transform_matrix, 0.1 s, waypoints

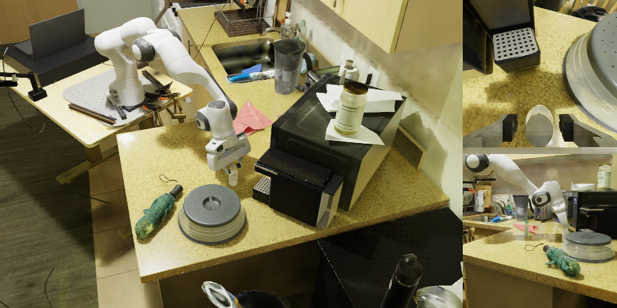R 807 -98 85, 34 -3 -94, -12 -99 -1, 47. Camera 1673 -1083 1240, -51 58 -64, 75 67 0
matrix: 0.934 -0.116 0.337 0.807 -0.112 -0.993 -0.030 -0.098 0.338 -0.009 -0.941 0.085; gripper: 0.047

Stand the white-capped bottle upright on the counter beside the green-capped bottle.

matrix: 0.935 -0.107 0.339 0.808 -0.100 -0.994 -0.036 -0.097 0.341 -0.001 -0.940 0.085; gripper: 0.040
